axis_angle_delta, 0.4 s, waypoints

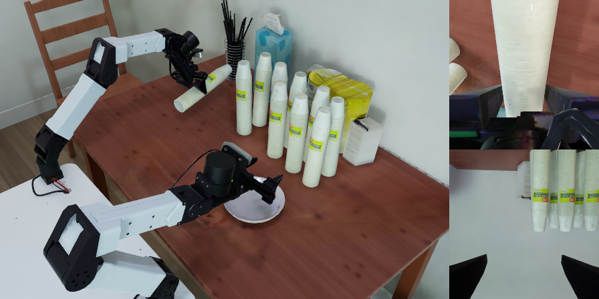R 340 -287 259, 97 8 -21, -8 100 0, 80. L 573 308 91, 40 -20 -90, -15 95 -27, 50. Camera -237 -854 988, 48 60 -64, 78 -62 0

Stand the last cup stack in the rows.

right position: 0.0 0.0 0.0; rotation: 0.05 0.17 0.98 0.1
left position: 0.1 -4.6 1.4; rotation: 0.36 -0.93 0.10 12.5; gripper: 2.8
